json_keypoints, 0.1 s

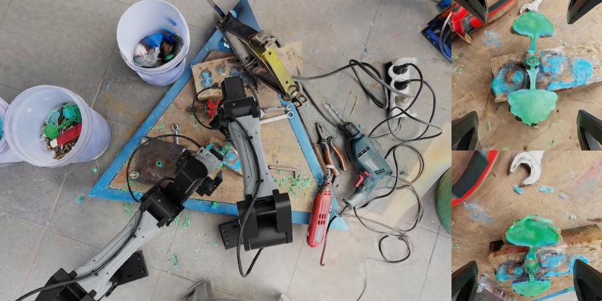R 281 -248 82, -7 12 -99, -87 -49 0, 83. L 227 -157 86, 31 -51 -80, -85 -53 0, 84. Camera 176 -199 981, 8 -2 -100, -31 -95 0
{"right": {"points": [289.4, -262.3, 200.7, 326.3, -223.1, 81.8, 236.6, -273.1, 81.8]}, "left": {"points": [189.3, -96.2, 182.3, 182.8, -184.1, 85.7, 271.0, -129.6, 85.9]}}

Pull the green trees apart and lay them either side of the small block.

{"right": {"points": [289.0, -261.8, 200.5, 324.4, -222.7, 81.2, 235.0, -272.6, 82.2]}, "left": {"points": [189.1, -96.4, 182.2, 183.1, -184.0, 85.6, 270.4, -130.2, 85.8]}}
